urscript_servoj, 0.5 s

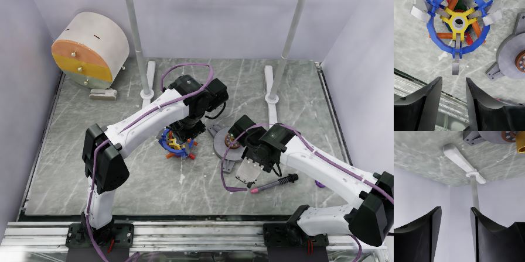R joints 45 74 60 -66 30 -107, 255 -212 175, 46 -25 -85, 51 86 2, 41. L joints -50 112 112 -89 -21 -83, 254 45 184, 28 20 -94, 54 -84 -2, 34. Camera -175 42 954, 51 -4 -86, -1 -100 4
servoj([0.7824, 1.2989, 1.0473, -1.1480, 0.5242, -1.8647]) # right
rq_move(140) # right
servoj([-0.8756, 1.9485, 1.9567, -1.5591, -0.3640, -1.4420]) # left
rq_move(158) # left

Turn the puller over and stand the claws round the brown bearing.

servoj([0.7824, 1.3015, 1.0473, -1.1491, 0.5234, -1.8647]) # right
rq_move(138) # right
servoj([-0.8804, 1.9478, 1.8706, -1.4582, -0.4011, -1.4335]) # left
rq_move(155) # left
